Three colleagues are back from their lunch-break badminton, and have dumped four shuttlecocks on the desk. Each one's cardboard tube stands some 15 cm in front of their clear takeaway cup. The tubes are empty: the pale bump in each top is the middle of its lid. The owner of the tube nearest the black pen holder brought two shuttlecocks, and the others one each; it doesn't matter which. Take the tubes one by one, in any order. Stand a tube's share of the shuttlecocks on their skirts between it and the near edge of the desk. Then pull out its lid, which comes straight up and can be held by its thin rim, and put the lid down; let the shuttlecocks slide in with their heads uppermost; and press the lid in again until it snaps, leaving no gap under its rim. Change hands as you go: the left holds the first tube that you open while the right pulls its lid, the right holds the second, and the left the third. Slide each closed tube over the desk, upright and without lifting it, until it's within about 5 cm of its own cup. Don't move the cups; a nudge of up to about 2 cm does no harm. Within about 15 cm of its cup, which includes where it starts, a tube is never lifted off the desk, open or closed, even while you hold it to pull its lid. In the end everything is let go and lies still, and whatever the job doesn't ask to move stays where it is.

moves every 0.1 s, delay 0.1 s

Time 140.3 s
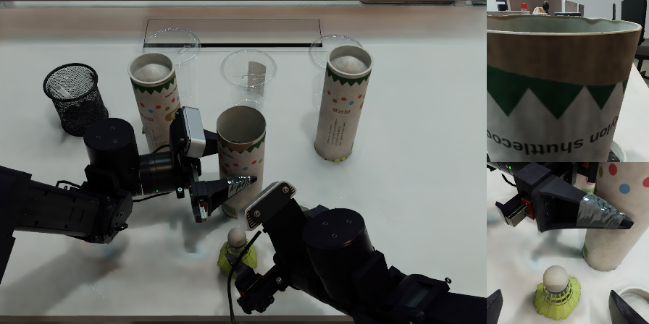C554 R501655329441554559570499571079 L503650355597511521522500402065

hold
hold
R496507503500500500462
R491514506500500500462
R488517510501500501475
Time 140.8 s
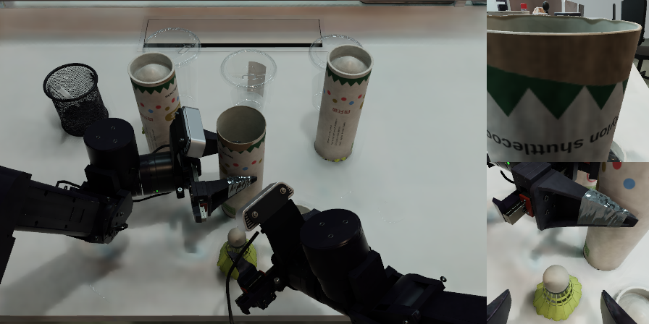C554 R500656329441555559570499571066 L503650355597511521522500402065

R486515513502500502494
R488511513
R490507510
R494501506
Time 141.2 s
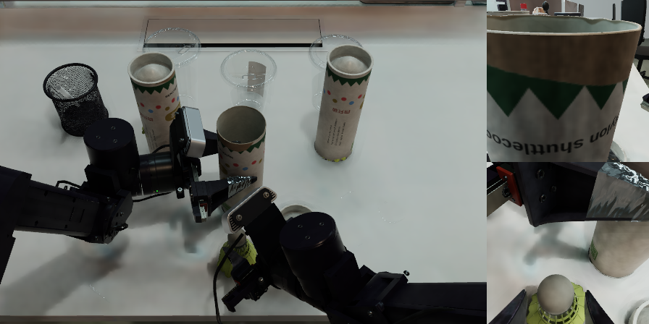C554 R496664333441555559570499571042 L503650355597511521521500402065

R497498503
R499497501
R500498501
hold
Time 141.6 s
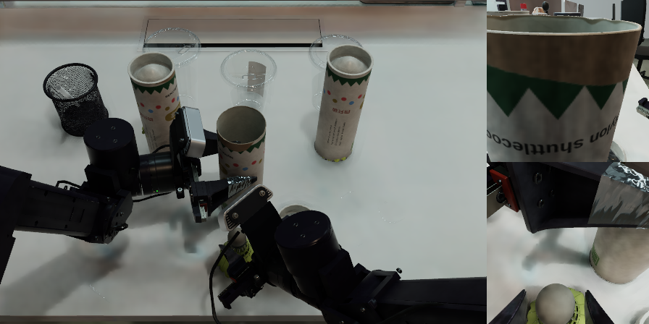C554 R495665334441555559570499571042 L503650355597511521521500402065

hold
hold
hold
hold
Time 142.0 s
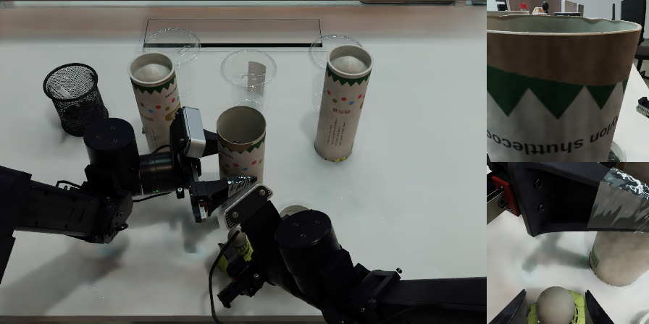C554 R495664334440554560570499571042 L503650355597511521521500402065

hold
R500500499500500500460
R499500500500500500460
R500500500500500500473
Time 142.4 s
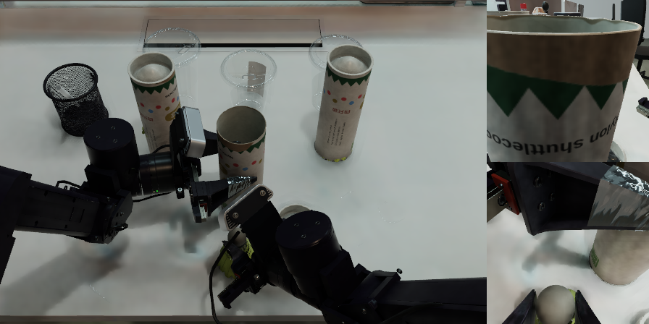C554 R495664334440554560570499571022 L503650355597511521521500402065

R500500500500500500485
R500499500500500500485
R500499500500500500485
R500488499498499500490
R501476499497499500490
R503455496491499502490
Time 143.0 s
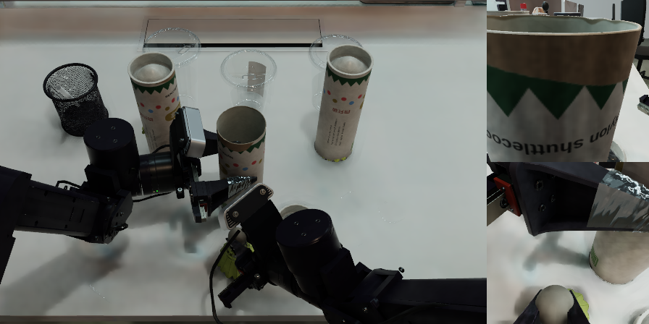C554 R495664334441555559570499571016 L503650355597511521521500402065

R506444493486499503490
R507437494484499505490
R507438495483500505490
R505439502486502506490
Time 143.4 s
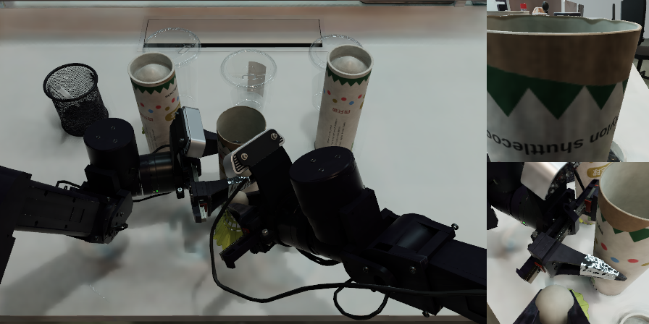C554 R496638334436557551569513571016 L503650355597511521521500402065

R502438508490503507490
R501443521498504504490
R501448532504506500490
R503473544511507491490
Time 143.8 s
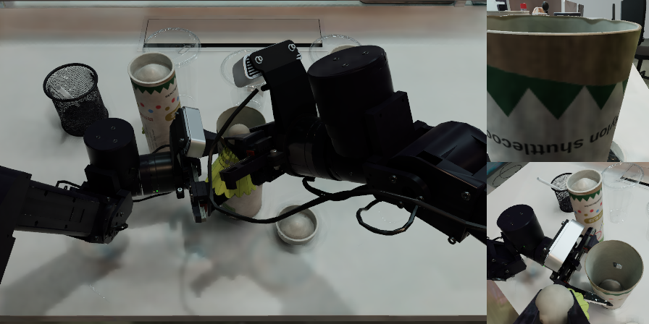C554 R495612340434554551571523567016 L503650355597511521521500402065

R506493552517508483490
R506514538513506484490
R505519520508503490490
R502508508504501497490
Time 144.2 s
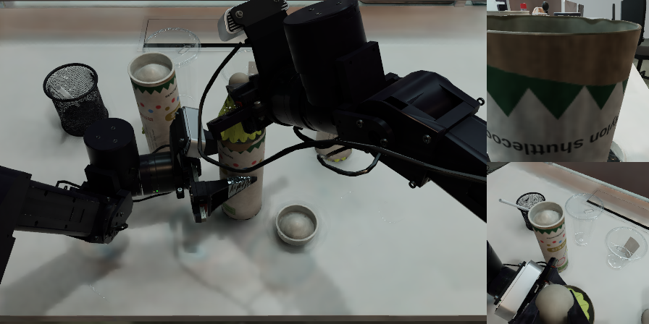C554 R496611356446555564578503563016 L503650355597511521521500402065

R500502504
R500499502
hold
hold
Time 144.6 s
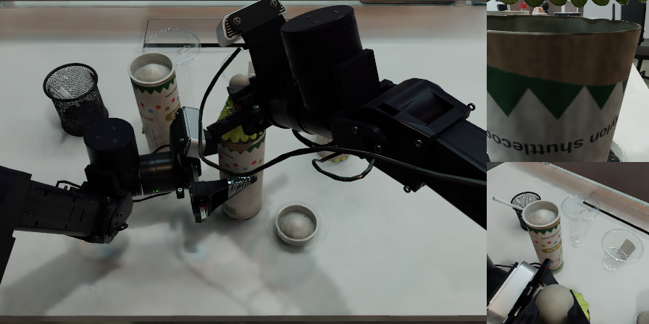C554 R496612357447554566578501563016 L503650355597511521521500402065

hold
R501504501
R501508501
R501516501
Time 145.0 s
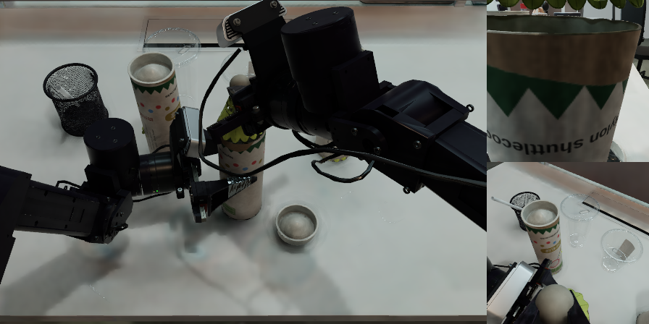C554 R497613357447554566578500562016 L503650355597511521521500402065

R500520501
R500522501
R500523501
R500514501
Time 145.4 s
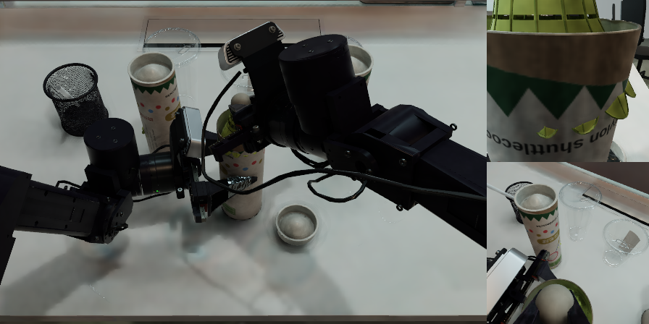C554 R497622357448554566578500562016 L503650355597511521521500402065

R500505500
hold
hold
hold
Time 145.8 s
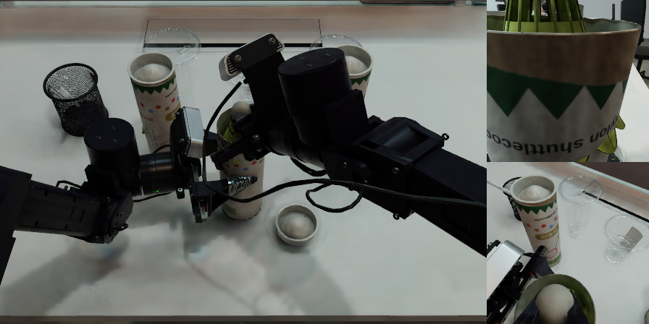C554 R497624357448554566578500562016 L503650355597511521521500402065

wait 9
R500499500500500500540
R500499500500500500540
R502491497500500500540
R505484493500500499540
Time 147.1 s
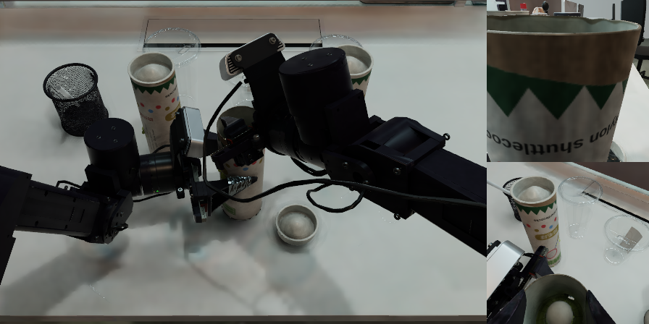C554 R497624357448554566578500562051 L503650355597511521521500402065

R517494482500500499526
R527511473499501499512
R532537471498503499500
R531550475499504500500
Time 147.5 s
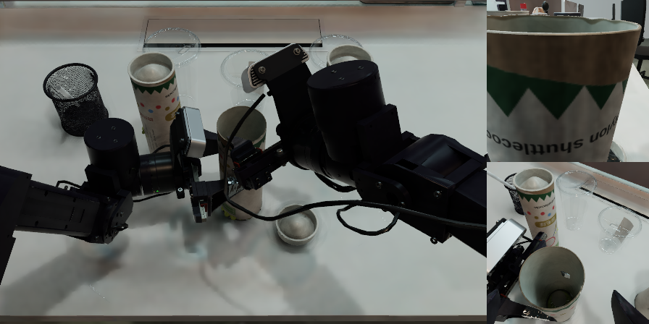C554 R503622351448554566579499562083 L503650355597511521521500402065

R530557479501504501500
R529556482502504501500
R526554486503504502500
R523553488503504502500
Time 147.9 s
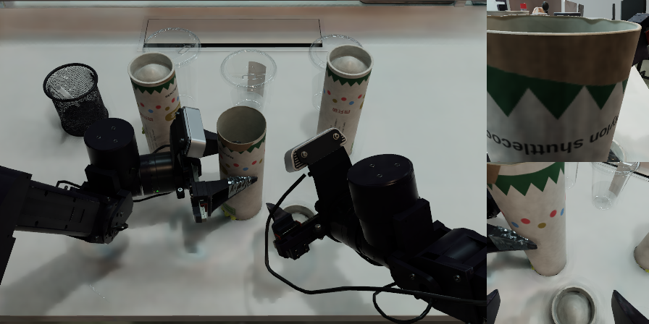C554 R517648340452556568581499558083 L503650355597511521521500402065

R514541496502503501500
R506530502
R500514505
R500507502
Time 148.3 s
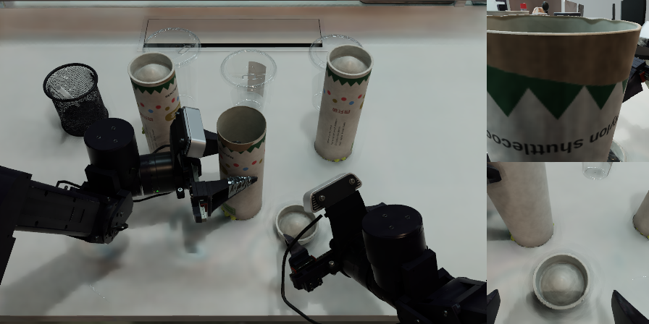C554 R522662338454555570583499555083 L503650355597511521521500402065

hold
R500503500
R500504499
R500504499
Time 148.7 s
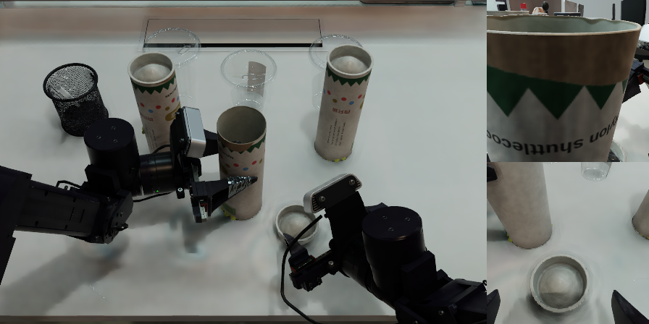C554 R522663339454553571584499555083 L503650355597511521521500402065

R500503499
R500502499
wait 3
R497508505
R494516511
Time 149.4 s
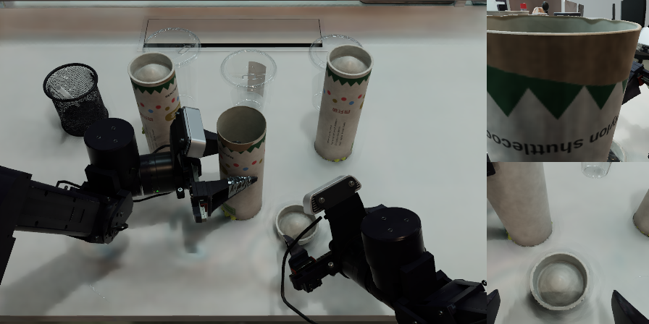C554 R522664339454554571584499555083 L503650355597511521521500402065

R491520516
R489518520
R490513518
R492509514
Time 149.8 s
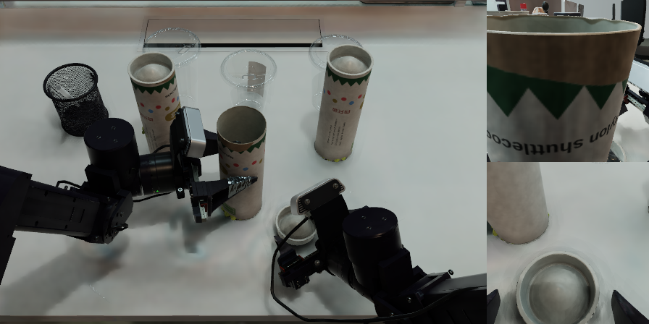C554 R520672343455556570584499555083 L503650355597511521521500402065

R495502509
R498499504
R499497502
R499497502
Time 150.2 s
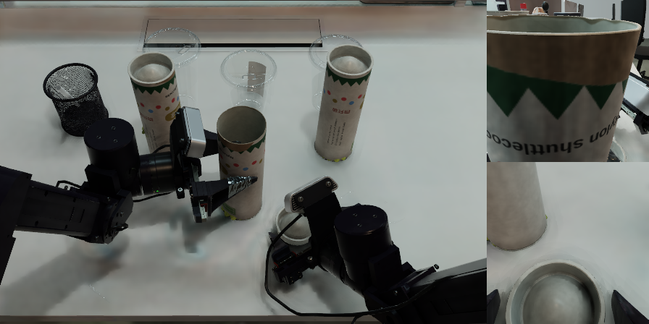C554 R518675346455555570584499555083 L503650355597511521521500402065

R499498502
R499498502
hold
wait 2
R500499500500501500460
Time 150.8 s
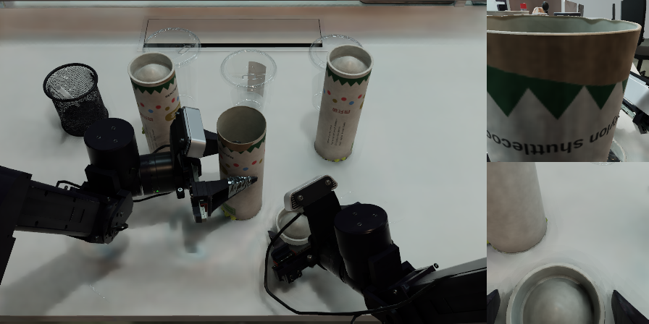C554 R517674346454554570584499555083 L503650355597511521521500402065

R500500500500501500460
R500500500500500501460
R501500500500500500460
R500500500500500500460
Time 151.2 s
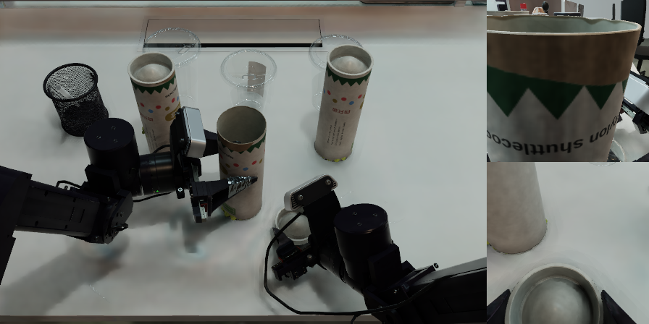C554 R517674347454554571584499555066 L503650355597511521521500402065

R500500499500500500460
R500491499
R501481500
R502463501500501501490
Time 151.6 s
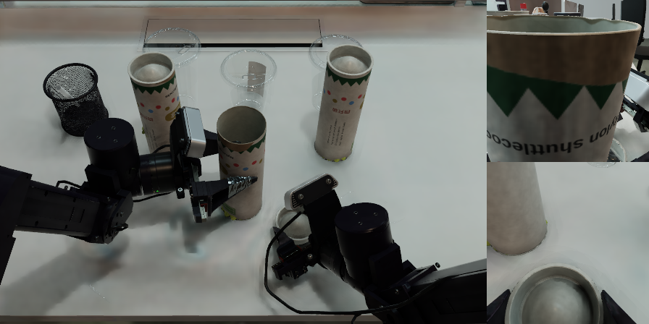C554 R517674346454554571584499555066 L503650355597511521521500402065

R502452501500502502490
R503444501501502502490
R504442500500503502490
R504441500500503502490
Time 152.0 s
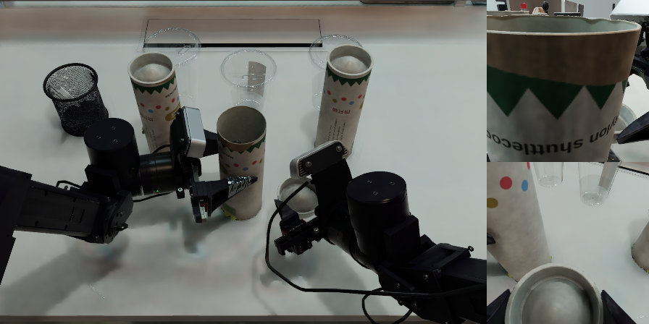C554 R517656347453551572584500554066 L503650355597511521521500402065

R503441500
R497443502499501501490
R491443504498500501490
R475456510497496499490
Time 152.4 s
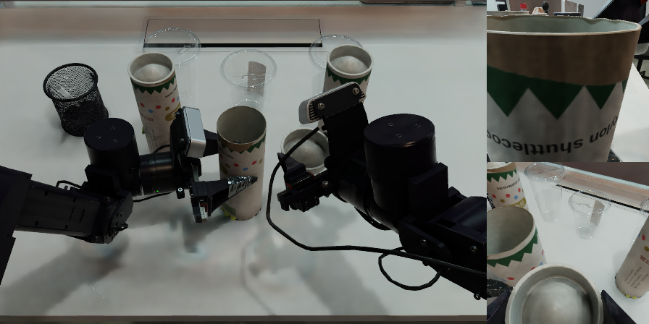C554 R516628349453547574585502553066 L503650355597511521521500402065

R461468516496493496490
R456495517495492493490
R458509515496492493490
R474517509497494495490
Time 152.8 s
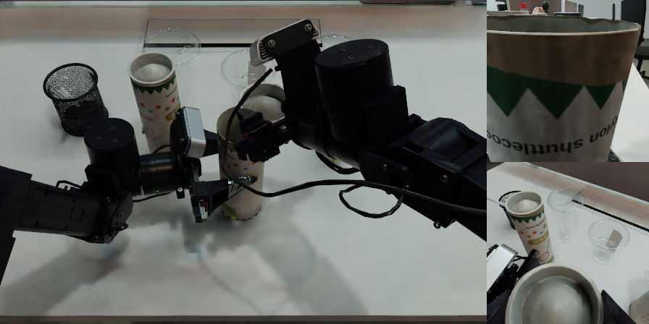C554 R502618356449551569581501559066 L503650355597511521521500402065

R488517503499497497490
R497508500
R499502501
hold
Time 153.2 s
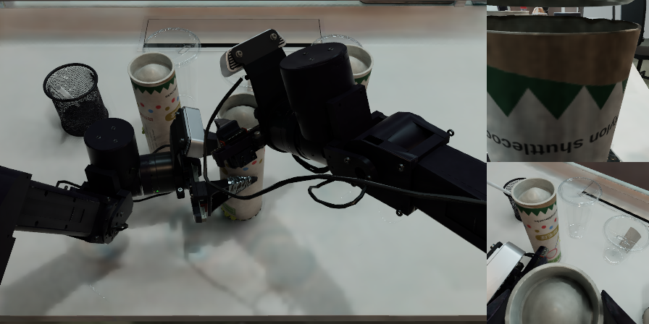C554 R497623357448555566578500562066 L503650355597511521521500402065

hold
R501503500
R501506500
R501510500
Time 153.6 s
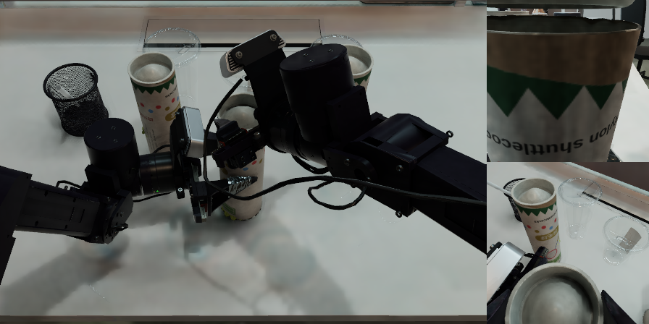C554 R497624357448554566578500562066 L503650355597511521521500402065

R501510501
R501508501
R501507499
R501502500
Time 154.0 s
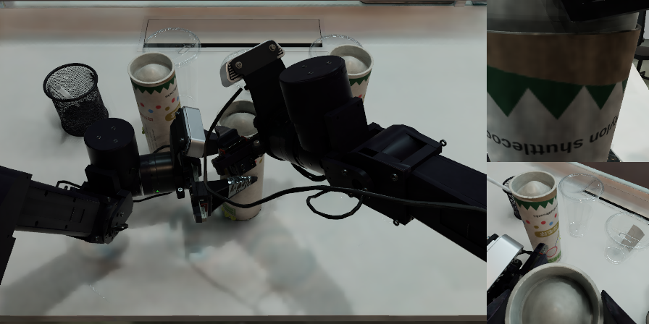C554 R497626357447554566578500562066 L503650355597511521521499402065

hold
hold
R501500500500500500514
R501500500500500500510
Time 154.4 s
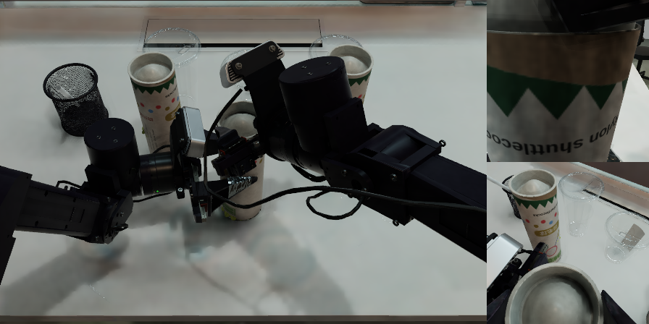C554 R497627357447554566578500562066 L503650355597511521521499402065

R501497500500500500508
R501495500
R502492497
R503488494
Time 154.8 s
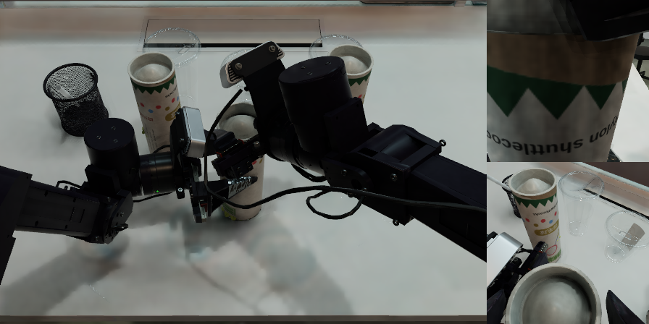C554 R497627357448554566578500562075 L503650355597511521521499402065

R502489495
R501492498
R501496500
R501496500
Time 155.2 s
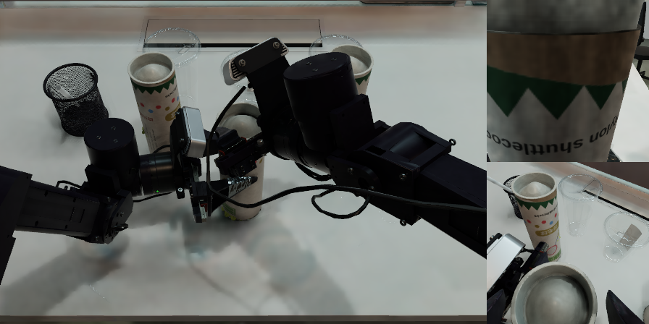C554 R498625356448554566578500562075 L503650355597511521521499402065

R500496500
R500496500
R501497500
hold
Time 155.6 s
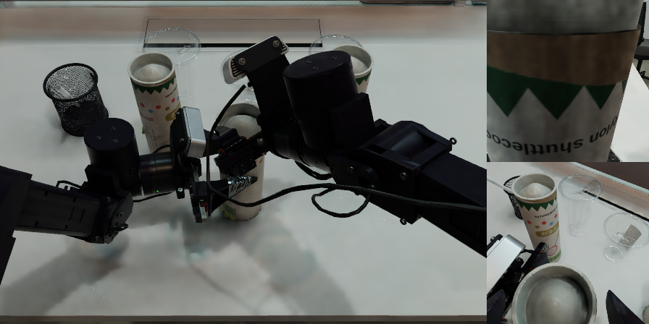C554 R498624356448554566578500562075 L503650355597511521521499402065

hold
hold
hold
R499501500500500500482
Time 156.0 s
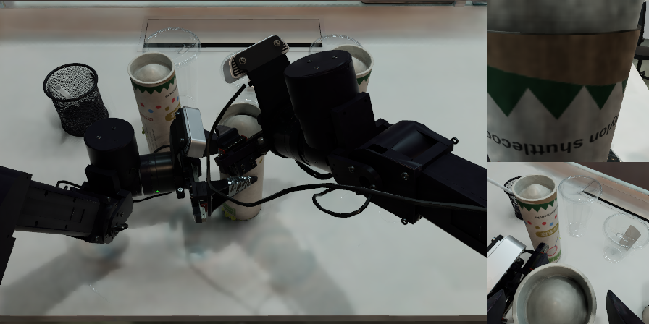C554 R498624356448554566578500562075 L503650355597511521521499402065

R498502500500500500482
R499506500500500500490
R499511500
R499514500
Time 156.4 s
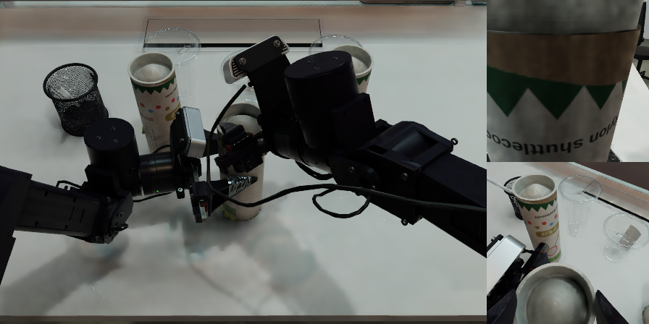C554 R498624356448554566578500562058 L503650355597511521521499402065

R499515501
R500514500
R500513499
R500511500
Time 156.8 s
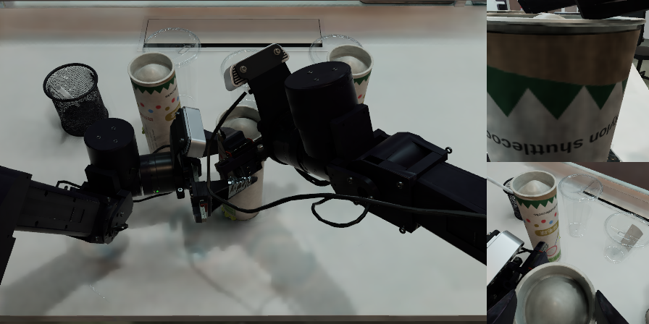C554 R498626356447552567578500562058 L503650355597511521521499402065

R500511500
R500506499
R500501499
R500495499
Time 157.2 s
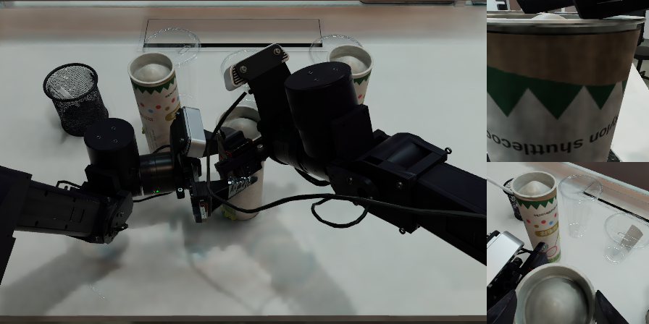C554 R498626356447552567578500562058 L503650355597511521521499402065

R500490500
R500493500
hold
R500502499
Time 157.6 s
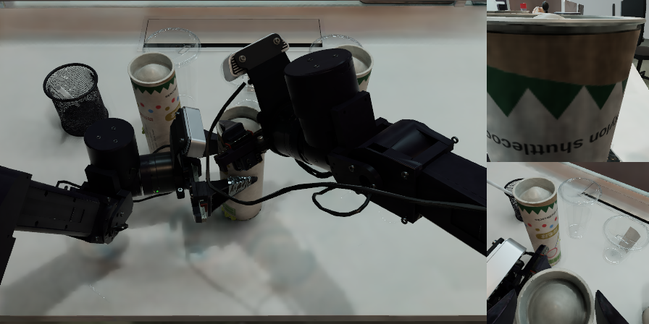C554 R498623356448554566578500562058 L503650355597511521521499402065

hold
hold
R504493494 L500500502500498500490
R508485488 L500500505500495500490
R520487473 L500500512500487499490
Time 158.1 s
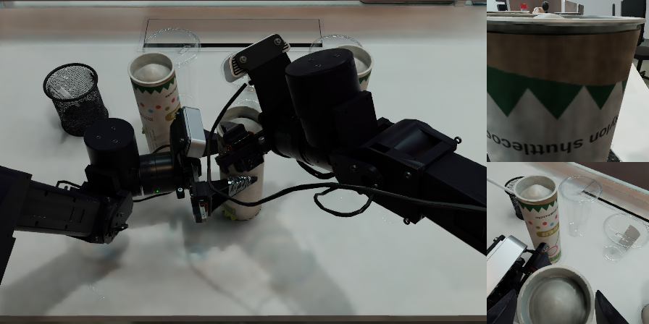C554 R499622355448554566578500562058 L503650355597511522522499402065

R529496461 L500499519500480499490
R526502464 L500499528500469499490
R519501474 L498499535499462499490
R509503487 L496498538499458499490
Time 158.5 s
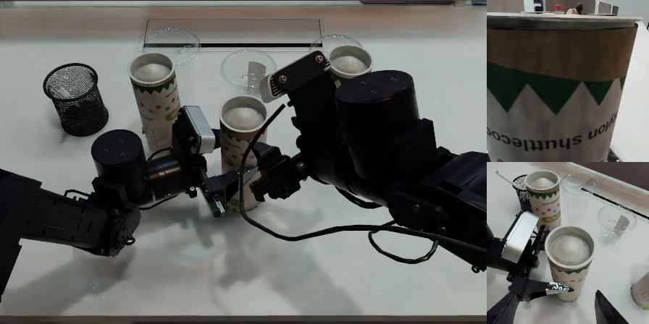C554 R508618342447553567578499562058 L504650362588510546547499412065

R504505496 L494499539499457499490
R500505500 L493499538499456498490
R500505500 L493500537499457498490
R500504500 L492504530498464499490
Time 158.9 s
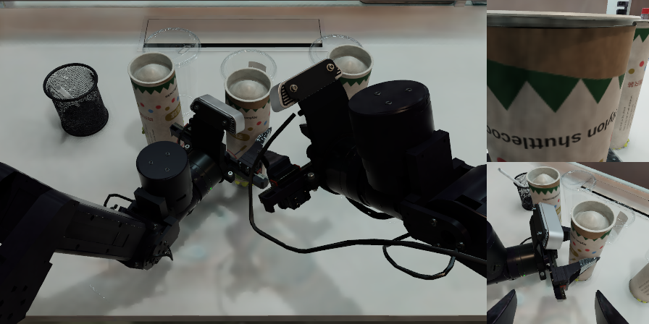C554 R509618340447553566578499562058 L506648377553509584584500446065

R500504500 L492504524498470499490
R500504500 L494504513498482499490
R500503500 L493505506498491500490
L496503502
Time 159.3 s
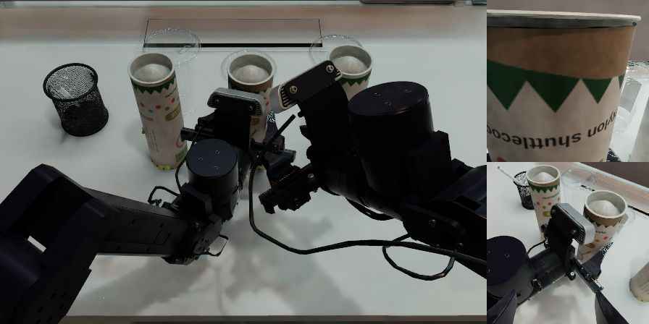C554 R510618340447553566578499562058 L506649384526509596596499474065

L497502502
L498502502
L498501502
L498502501
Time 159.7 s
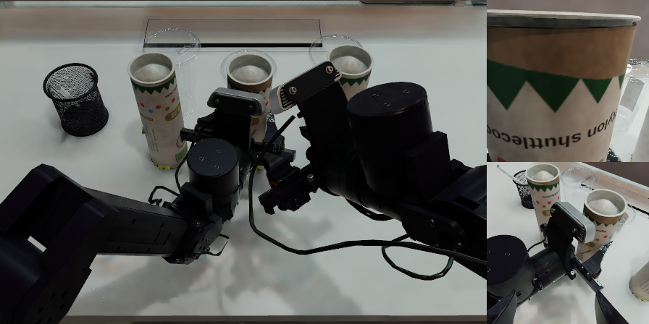C554 R510618340448554566578499562058 L506649384525510596597499475065

L499502501
L499501500
hold
hold
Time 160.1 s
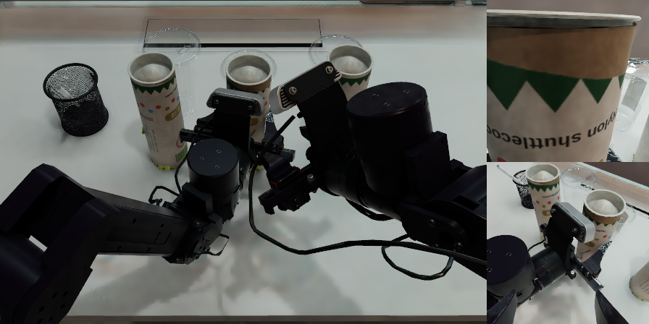C554 R510619340448554566578499562058 L505650385524511596597499476065

hold
L500500499500500500519
L500500499500500500519
L499500495500501500516
L498500491
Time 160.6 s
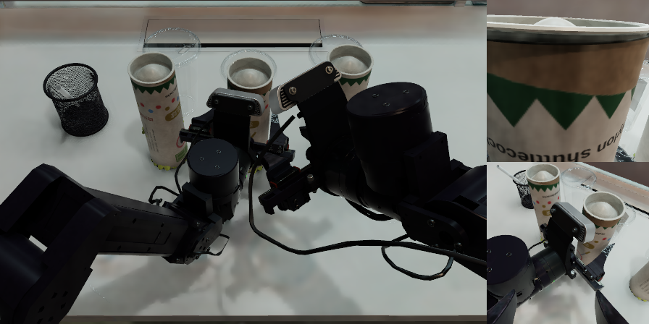C554 R509619340448554566578499562058 L505650384524511596597499476081

L495497479
L493495468
L493495470
L496495475
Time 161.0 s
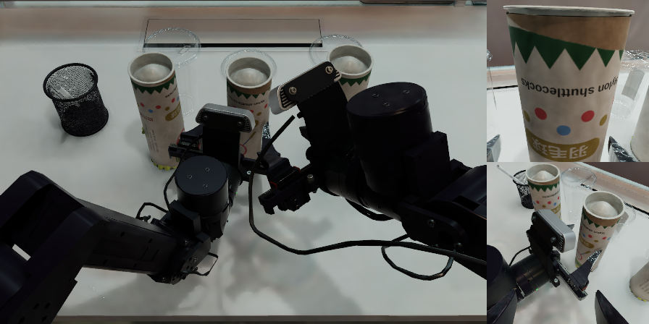C554 R509619340448554566578499562058 L501651378524512596597499476082

L497496487
L498497495
L500498499
hold
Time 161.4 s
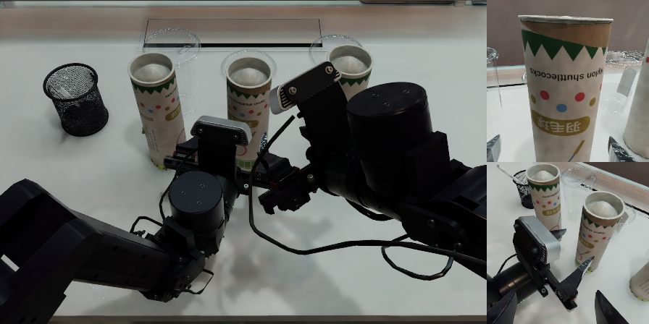C554 R509619340448554566578499562058 L500649372524511597597499476082

hold
hold
hold
hold
hold
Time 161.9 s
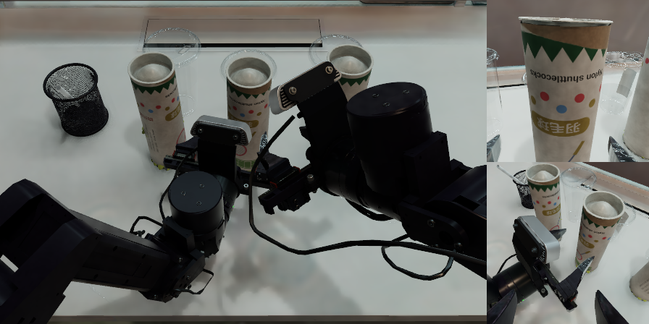C554 R509619340448554566578499562058 L501649372524510597597499476082

hold
hold
hold
hold
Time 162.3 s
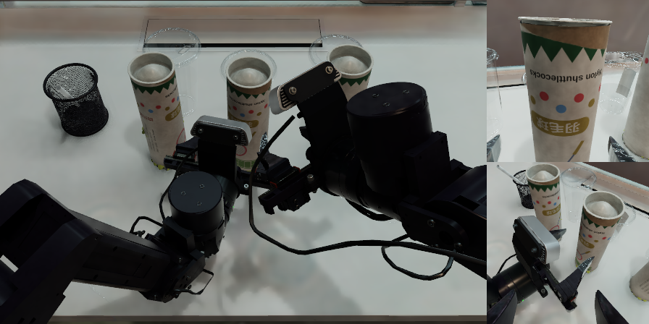C554 R509619340448554566578499562058 L501649372524510596597499476082

hold
hold
hold
hold
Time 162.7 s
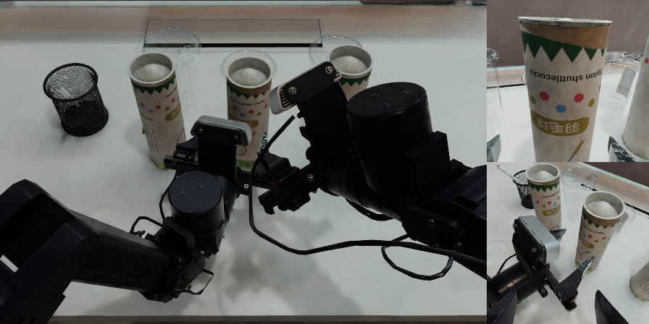C554 R509619340448554566578499562058 L501649372524510596597499476082

done
